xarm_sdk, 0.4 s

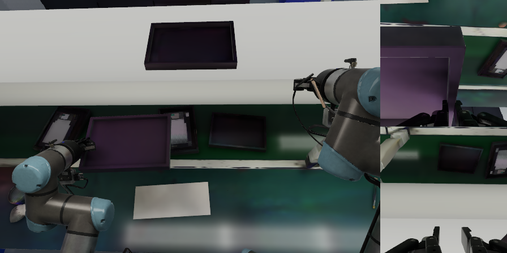R 480 -280 688, 71 0 -71, 0 100 0, 34. L 422 423 460, 70 4 -71, -6 100 0, 11. Camera 2 3 1223, 53 6 -84, 3 -100 -5
right.set_servo_cartesian([480.3, -280.3, 688.1, 179.8, 45.0, 180.0])
right.set_gripper_position(333)
left.set_servo_cartesian([421.7, 422.5, 460.0, 179.8, 44.5, -176.8])
left.set_gripper_position(111)

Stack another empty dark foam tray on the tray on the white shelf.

right.set_servo_cartesian([480.1, -280.2, 688.1, 179.9, 45.0, 180.0])
right.set_gripper_position(328)
left.set_servo_cartesian([405.2, 351.0, 629.6, 179.8, 44.7, -178.1])
left.set_gripper_position(0)
